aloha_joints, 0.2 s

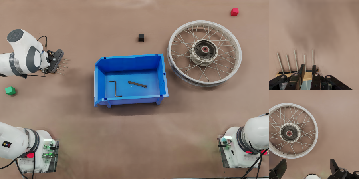R joints -3 -1 -2 -86 -1 80 0, 520 -564 484, -11 -3 -99, -5 -100 3, 86. L joints -21 1 10 -156 -15 164 115, 413 464 65, 6 -2 -100, -93 36 -6, 16. Camera -81 4 1065, 33 1 -94, -1 -100 -1
[-0.371, 0.022, 0.173, -2.721, -0.258, 2.854, 2.005, 0.19, -0.044, -0.014, -0.031, -1.509, -0.021, 1.400, 0.002, 1.00]

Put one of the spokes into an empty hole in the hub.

[-0.376, 0.060, 0.165, -2.734, -0.333, 2.903, 2.069, 0.18, -0.044, -0.014, -0.031, -1.509, -0.021, 1.400, 0.002, 1.00]
